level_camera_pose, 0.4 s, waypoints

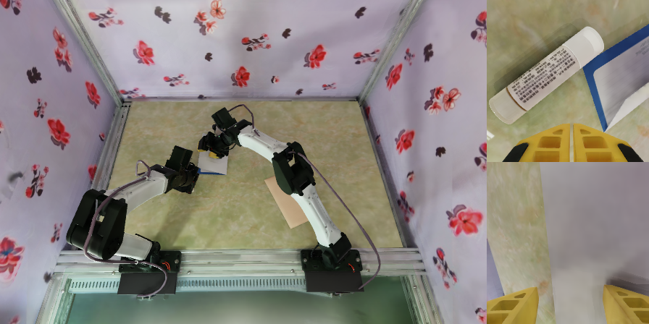R -146 897 586, -67 74 6, 74 67 -4, 44. L -182 899 466, 19 88 44, 35 -48 81, 0. Camera 960, 0 86 51, 100 0 0
R463724396433574506574567496044 L455725367519588544535452581000

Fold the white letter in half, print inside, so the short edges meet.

R462735394435576502576565494044 L455724367519587545535451580000
